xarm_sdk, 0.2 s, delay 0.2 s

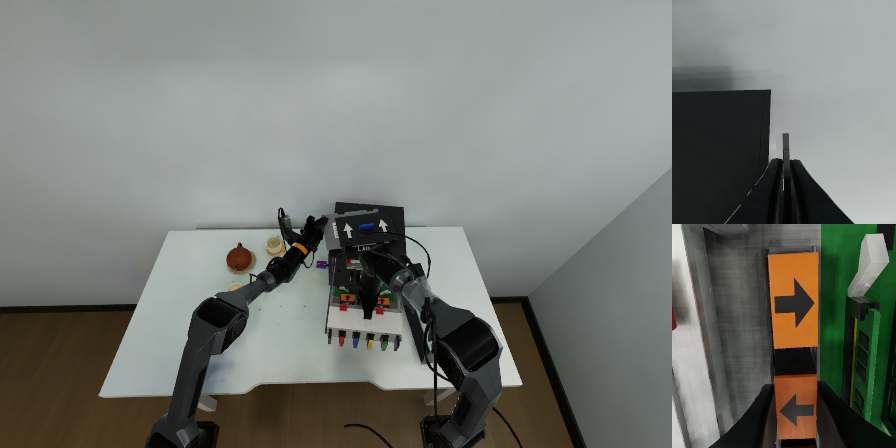R 327 -137 147, 3 1 -100, 99 -13 3, 20. L 587 -19 195, 84 -54 0, 0 0 100, 3. Camera -51 -34 945, 64 -2 -77, -3 -100 1
right.set_servo_cartesian([327.3, -136.8, 146.5, 178.3, -1.0, 82.4])
right.set_gripper_position(169)
left.set_servo_cartesian([587.4, -18.8, 195.5, 90.0, 0.2, 57.2])
left.set_gripper_position(24)

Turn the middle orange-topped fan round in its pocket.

right.set_servo_cartesian([327.7, -136.4, 145.8, 178.0, -0.9, 82.6])
right.set_gripper_position(280)
left.set_servo_cartesian([587.4, -18.9, 195.5, 90.0, 0.1, 57.2])
left.set_gripper_position(0)
